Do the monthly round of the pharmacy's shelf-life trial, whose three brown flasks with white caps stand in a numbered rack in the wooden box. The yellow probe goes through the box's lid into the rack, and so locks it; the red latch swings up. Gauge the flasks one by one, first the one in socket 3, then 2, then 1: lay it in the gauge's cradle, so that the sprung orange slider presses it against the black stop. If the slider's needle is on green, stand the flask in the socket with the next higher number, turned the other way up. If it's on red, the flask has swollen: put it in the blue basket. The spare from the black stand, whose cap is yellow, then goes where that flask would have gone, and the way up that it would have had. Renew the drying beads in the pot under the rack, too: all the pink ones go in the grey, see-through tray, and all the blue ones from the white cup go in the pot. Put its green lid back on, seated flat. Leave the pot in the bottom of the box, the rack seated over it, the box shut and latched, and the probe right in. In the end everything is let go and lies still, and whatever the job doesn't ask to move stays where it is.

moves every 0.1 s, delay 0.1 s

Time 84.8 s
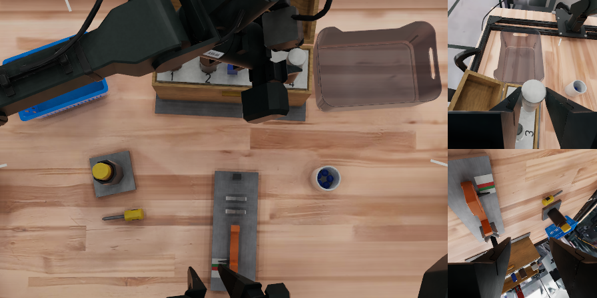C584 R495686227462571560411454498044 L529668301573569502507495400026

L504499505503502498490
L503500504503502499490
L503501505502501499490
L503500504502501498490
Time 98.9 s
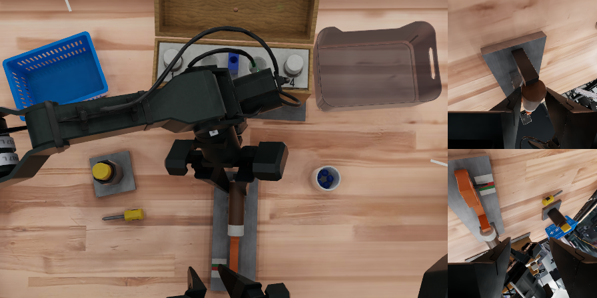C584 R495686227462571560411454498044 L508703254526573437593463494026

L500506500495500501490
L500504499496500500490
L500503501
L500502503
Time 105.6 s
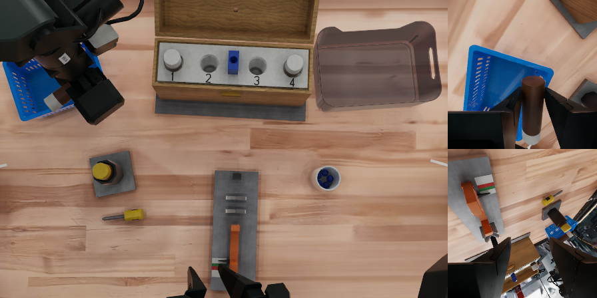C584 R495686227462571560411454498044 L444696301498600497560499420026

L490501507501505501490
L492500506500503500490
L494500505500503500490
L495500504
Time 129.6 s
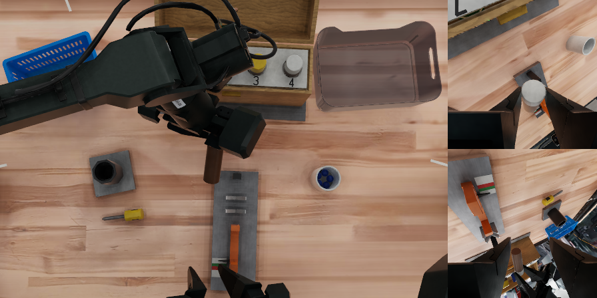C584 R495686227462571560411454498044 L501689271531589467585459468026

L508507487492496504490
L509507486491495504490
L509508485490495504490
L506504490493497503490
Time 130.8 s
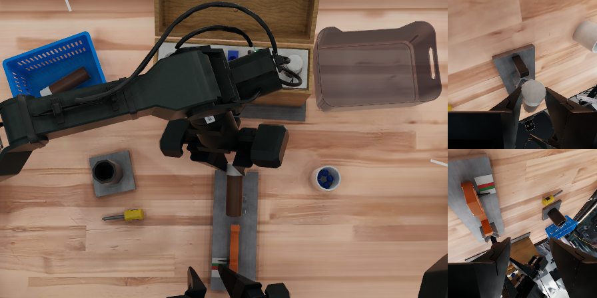C584 R495686227462571560411454498044 L507694262527583450592463488026

L503501496
L501500498
hold
hold
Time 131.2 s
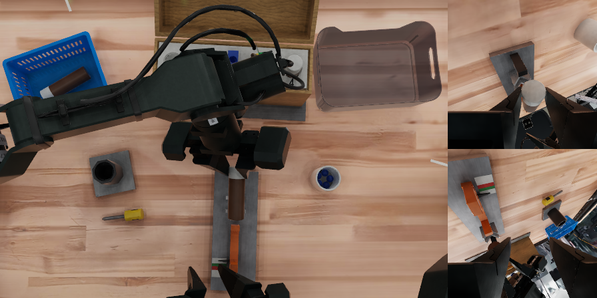C584 R495686227462571560411454498044 L508695261526582449593464489026

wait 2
L501509497
L501519494
L500516489
L500507488
L500501487
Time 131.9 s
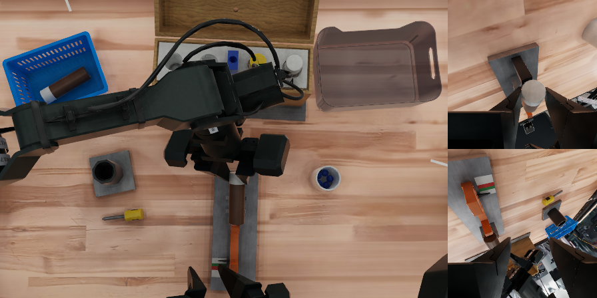C584 R495686227462571560411454498044 L508700257526582449593464489026

L499501487
L499506491494500501490
L500510496490500501490
L500509499491500501490
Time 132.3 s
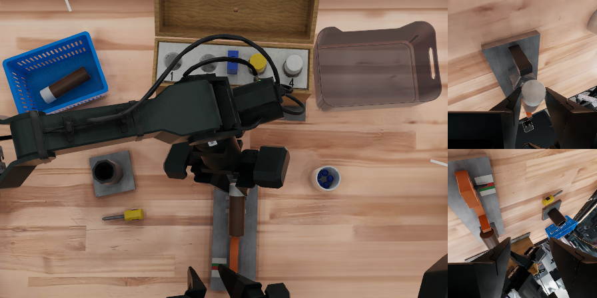C584 R495686227462571560411454498044 L508701254526579444593464493026

L500508499493500501490
L500506498493501500490
L499506499494501500490
L500506500495500500490
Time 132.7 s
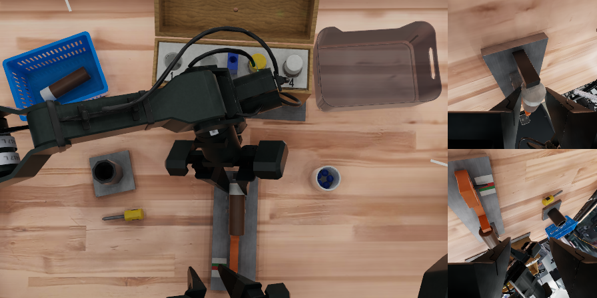C584 R495686227462571560411454498044 L508704254526573437593463496026

L500505500496500501490
L500504501
L500502503
L500502503
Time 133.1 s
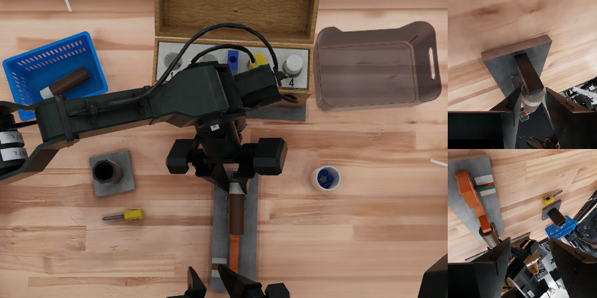C584 R495686227462571560411454498044 L508705254526571434593464497026

L500501501500500500519
L500501500500500500519
L500501500500500500517
hold
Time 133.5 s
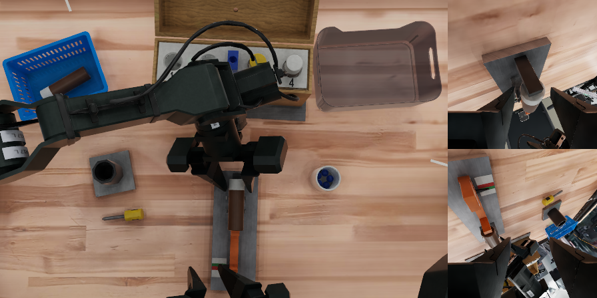C584 R495686227462571560411454498044 L508705255526571434593463497043

hold
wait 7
L500486500
L499472500
L497476501505504496500
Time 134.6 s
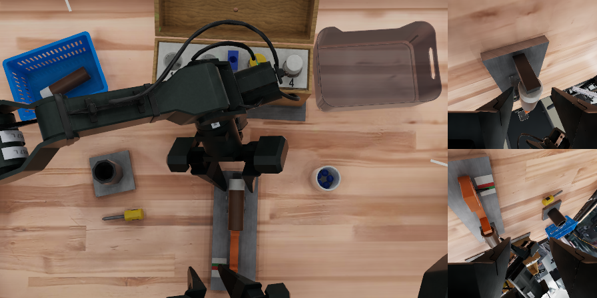C584 R495686227462571560411454498044 L508700255526571434593463497043

L494488503510509493500
L492495506513511491500
L490494508514511491500
L489493511514511492500
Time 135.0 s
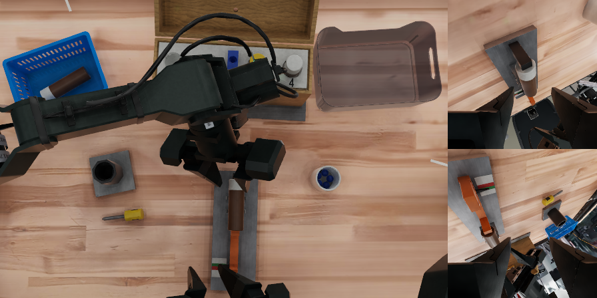C584 R495686227462571560411454498044 L505696257525578442587456479043

L488492514514511492500
L486491515513511492500
L485491517513511492500
L485490520513511492500
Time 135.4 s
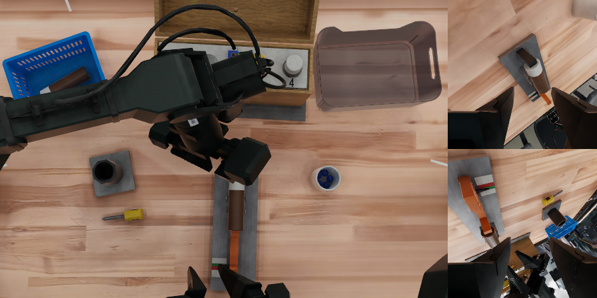C584 R495686227462571560411454498044 L500693263526584453577452457043

L485489521513511492500
L484488522513512491500
L483489523513512492500
L483488525513511491500
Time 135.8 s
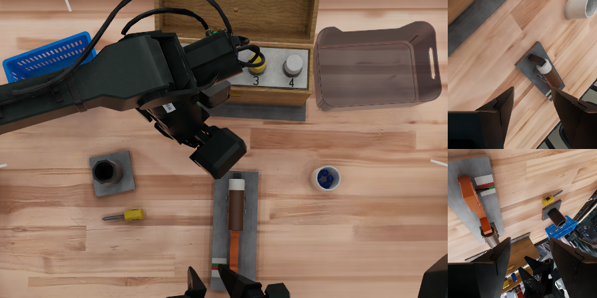C584 R495686227462571560411454498044 L493688271530588463562453437043

L483489525513511491500
L484489526512512492500
L485488525512512492500
L485488525512512491500
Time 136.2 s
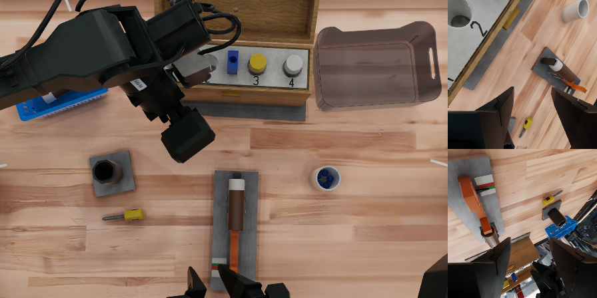C584 R495686227462571560411454498044 L487683281535589473545458421043

L486489523512511491500
L491494515508507495500
L494495512507506495500
L494495513507506495500
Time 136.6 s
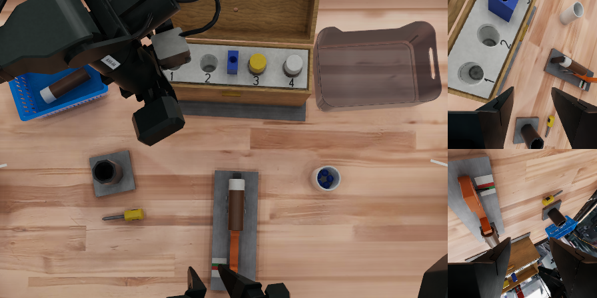C584 R495686227462571560411454498044 L483680288541589479532464412043

L493494514507507495500
L495496509505505497500
L496497507504504497500
L497498506504504497500
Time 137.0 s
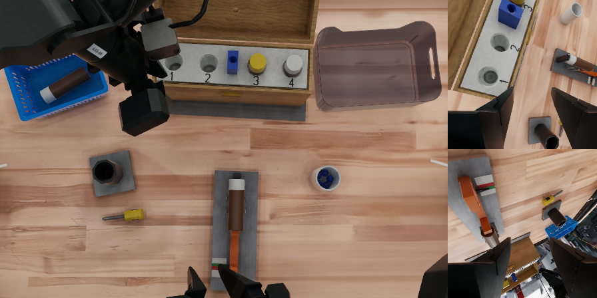C584 R495686227462571560411454498044 L481678292544588483523470407043

L498497507504503497500
L498498505503503498500
L497498505502503498500
L498498504503503498500
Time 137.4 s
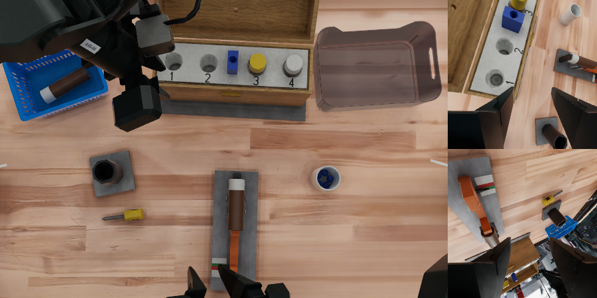C584 R495686227462571560411454498044 L480677294547587484517473405043

L498498504503503498500
L499498504502502498500
L499499502
hold
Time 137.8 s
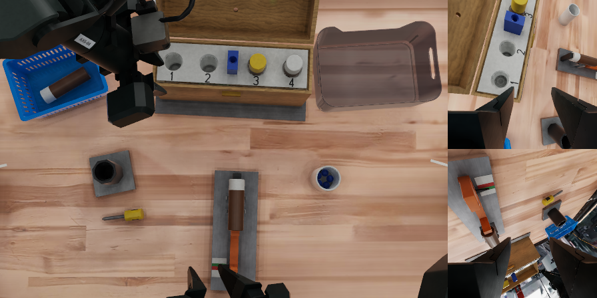C584 R495686227462571560411454498044 L479677296549586485514476404043

hold
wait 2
R503502504499500499500
R506505509499501498500
R508507512500501497500
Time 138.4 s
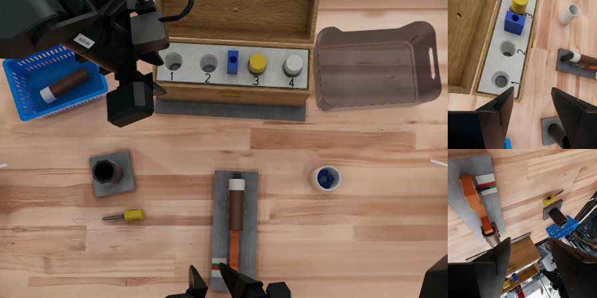C584 R496688229464572560411455499044 L479677296549586485514476404043

R508507511500502497500
R508506511
R508507511499501498500
R509507511500501497500
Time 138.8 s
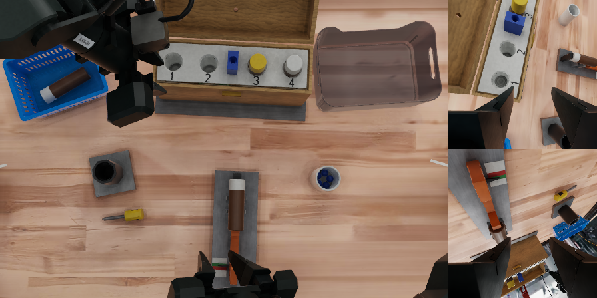C584 R500690233467573560409458501044 L479677296549586485514476404043

R508506510500501497500
R507507509
R506508510500501499500
R506509511
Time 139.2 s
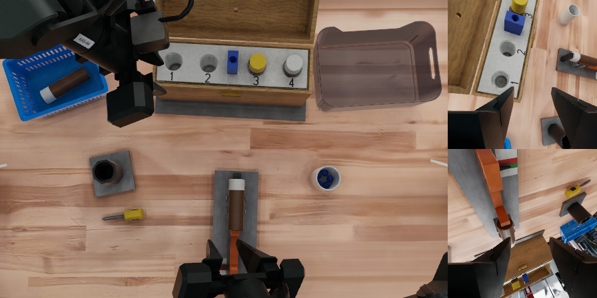C584 R503693237470574561408461502044 L479677296549586485514476404043

R506509510500501499500
R506509510
R506508509
R505507508500501499500
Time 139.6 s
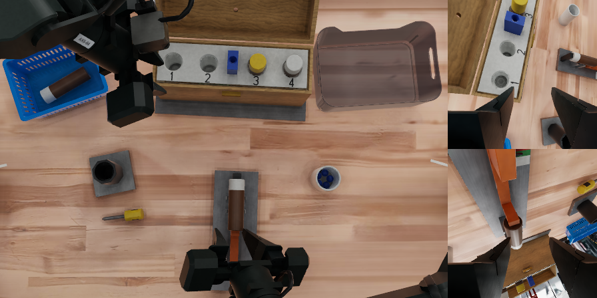C584 R505696241471574561408462503044 L479677296549586485514476404043

R504506507
R503505506
R504505506
R502505503
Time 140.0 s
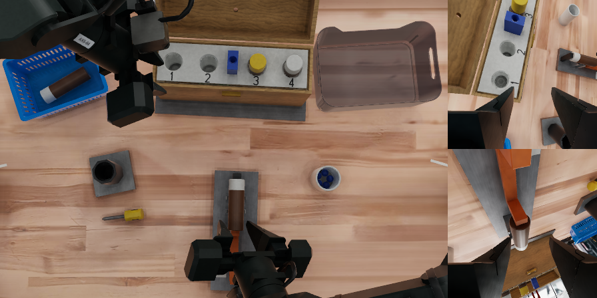C584 R507698243472574561407462503044 L479677296549586485514476404043

R501506502
R500506500
R500506500
R500505500
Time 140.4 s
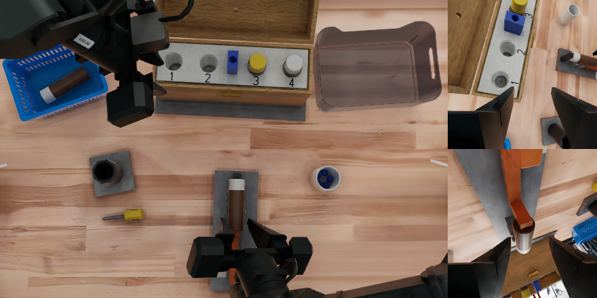C584 R507700244472574561408462503044 L479677296549586485514476404043

R500506500
R500505500
R500504500
R500504500
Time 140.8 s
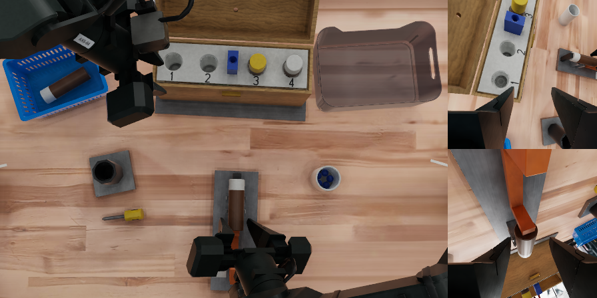C584 R507702244472574561408462503044 L479677296549586485514476404043

R500504500
R500504500
R500504500
R500505500
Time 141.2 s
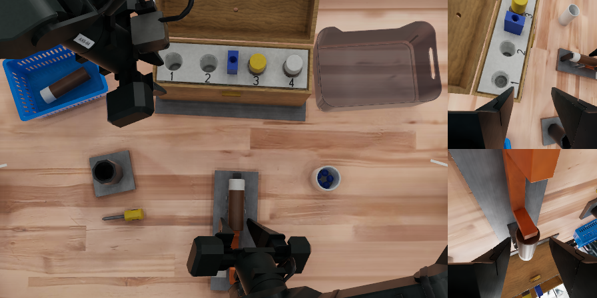C584 R507703244472574561408462503044 L479677296549586485514476404043

R500505500
R500504500
R500504500
R500502500500500500460
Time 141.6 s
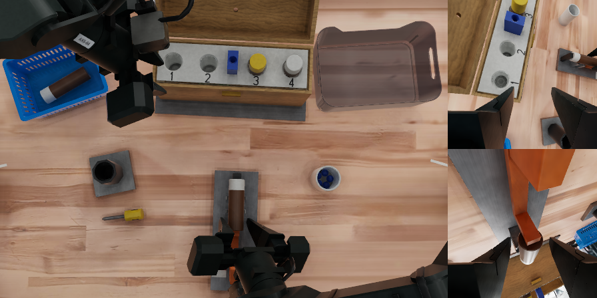C584 R507705244472574561408462503044 L479677296549586485514476404043

R501501500500500500460
R501500500500500500469
R500501501500501499476
R501501500500501499476
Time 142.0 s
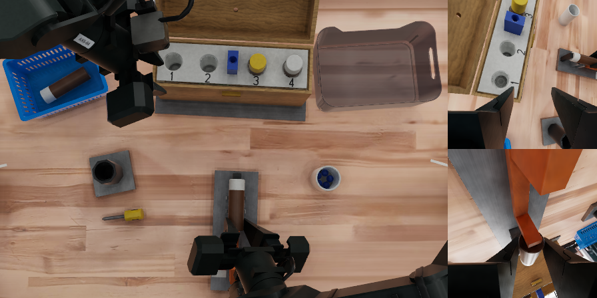C584 R507705244472574561407462503026 L479677296549586485514476404043

R500499500500500500476
hold
hold
hold
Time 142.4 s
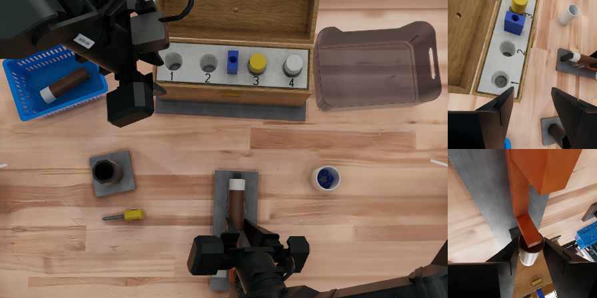C584 R507705244472574561407462504026 L479677296549586485514476404043

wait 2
R500486500
R500472501
R498464514495503504490
R496463527491506508490
R497479520494505506490
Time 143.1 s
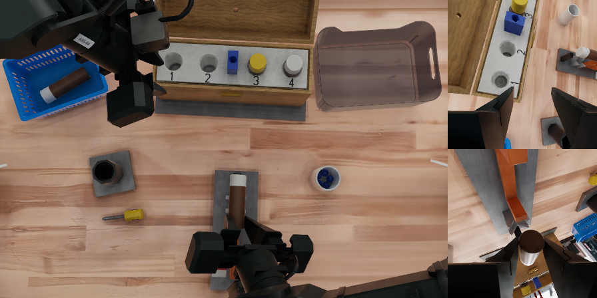C584 R506693249472577558409459510026 L479677296549586485514476404043

R500492506498502502490
R501500498
hold
hold
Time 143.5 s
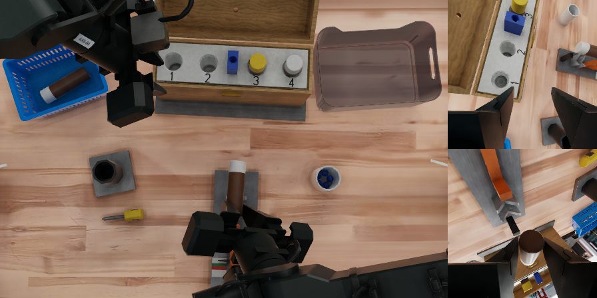C584 R506692250472577557410458512026 L479677296549586485514476404043

hold
hold
R498498503497502502490
R495496511489508507490
R491490522479516514490
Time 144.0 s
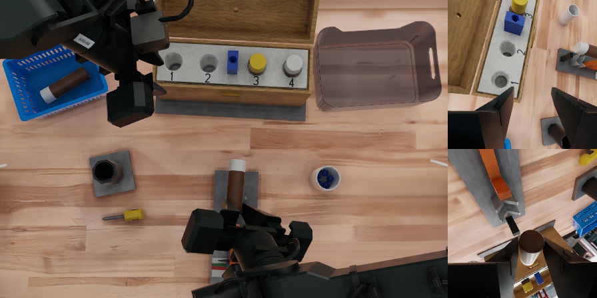C584 R505691252471579554412456518026 L479677296549586485514476404043

R487482530471522520490
R485473536467525525490
R485466539466525527490
R487460540467523527490
